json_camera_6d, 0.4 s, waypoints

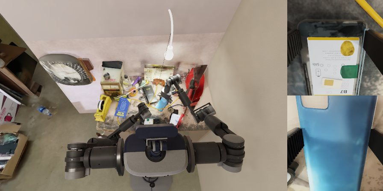R 187 55 1519, 0 46 89, 81 52 -27, 73. L -8 229 1424, 2 48 88, 4 -88 48, 68. Camera 1371, -2 -48 -88
{"right": {"position": [0.187, 0.055, 1.519], "rotation": [0.588, -0.720, 0.369, 0.809, 0.521, -0.271], "gripper": 0.073}, "left": {"position": [-0.008, 0.229, 1.424], "rotation": [-0.999, -0.023, 0.036, 0.038, -0.878, 0.476], "gripper": 0.068}}

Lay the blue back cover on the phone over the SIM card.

{"right": {"position": [0.187, 0.059, 1.525], "rotation": [0.588, -0.720, 0.369, 0.809, 0.521, -0.272], "gripper": 0.075}, "left": {"position": [-0.008, 0.229, 1.424], "rotation": [-0.999, -0.016, 0.031, 0.029, -0.880, 0.475], "gripper": 0.065}}
